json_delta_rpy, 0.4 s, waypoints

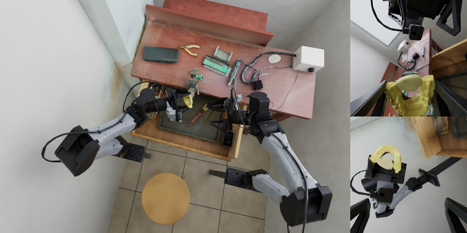R 220 -55 217, -3 93 -36, -41 -34 -85, 98. L 258 53 211, 41 -90 -14, -65 -18 -74, 63. Camera -6 45 962, 24 6 -97, 23 -97 0

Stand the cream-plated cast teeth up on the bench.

{"right": {"position": {"x": -22.8, "y": -3.7, "z": -25.4}, "rotation": {"roll": -19.4, "pitch": -14.9, "yaw": 6.2}, "grip": 1.00}, "left": {"position": {"x": 52.9, "y": 44.8, "z": -25.2}, "rotation": {"roll": 5.9, "pitch": 19.2, "yaw": 23.4}, "grip": 0.58}}
